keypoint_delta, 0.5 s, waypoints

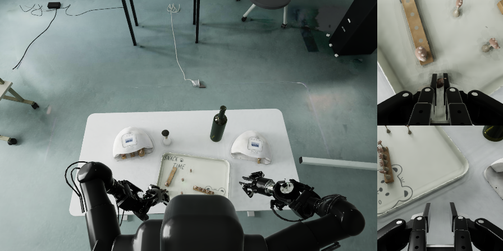R 268 1143 295, -52 76 38, 59 0 81, 29. L -123 1212 257, 31 88 35, 76 -1 -65, 10. Camera 1235, 0 88 47, 100 0 0

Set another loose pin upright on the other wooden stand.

R500500500498500497503500504 L499501502496499505505499497
